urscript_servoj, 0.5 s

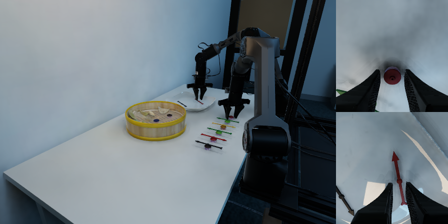R joints 6 118 -80 -1 56 57, 388 -253 31, 0 0 -100, -77 -63 0, 19. L joints -67 126 -93 0 54 -16, 171 -123 17, 6 -7 -100, -80 -61 -1, 34. Camera -8 784 399, 46 -80 -38, -87 -50 0
servoj([0.1055, 2.0533, -1.3941, -0.0167, 0.9860, 1.0017]) # right
rq_move(205) # right
servoj([-1.1768, 2.1991, -1.6244, 0.0054, 0.9426, -0.2743]) # left
rq_move(167) # left

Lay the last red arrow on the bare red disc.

servoj([0.1019, 2.0689, -1.3692, -0.0142, 0.9408, 0.9978]) # right
rq_move(202) # right
servoj([-1.1768, 2.1999, -1.6244, 0.0054, 0.9426, -0.2743]) # left
